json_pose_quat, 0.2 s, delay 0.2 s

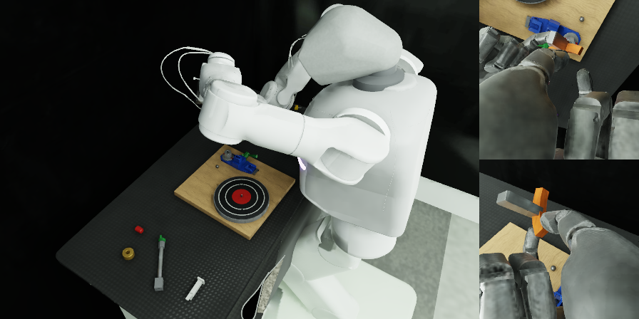R 455 7 234, 82 56 -9, 44 -53 72, 9, tips -38 -88 191, -36 -102 191, -21 -77 97, -3 -80 91, 17 -87 79. L 478 36 313, -8 19 -98, 87 -47 -16, 19, tips -42 86 193, -40 111 192, -20 80 101, 0 82 92, 19 85 84. Camera -75 837 1086, 35 -61 -71, -86 -51 1
{"right": {"position": [0.455, 0.007, 0.234], "rotation": [0.071, 0.560, 0.478, 0.673], "gripper": 0.009, "thumb": [-0.038, -0.088, 0.191], "index": [-0.036, -0.102, 0.191], "middle": [-0.021, -0.077, 0.097], "ring": [-0.003, -0.080, 0.091], "little": [0.017, -0.087, 0.079]}, "left": {"position": [0.478, 0.036, 0.313], "rotation": [0.104, -0.857, -0.505, -0.015], "gripper": 0.019, "thumb": [-0.042, 0.086, 0.193], "index": [-0.040, 0.111, 0.192], "middle": [-0.020, 0.080, 0.101], "ring": [0.000, 0.082, 0.092], "little": [0.019, 0.085, 0.084]}}

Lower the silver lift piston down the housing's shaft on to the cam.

{"right": {"gripper": 0.000}, "left": {"position": [0.471, 0.041, 0.315], "rotation": [0.017, -0.782, -0.591, 0.196], "gripper": 0.022, "thumb": [-0.042, 0.087, 0.193], "index": [-0.040, 0.110, 0.192]}}
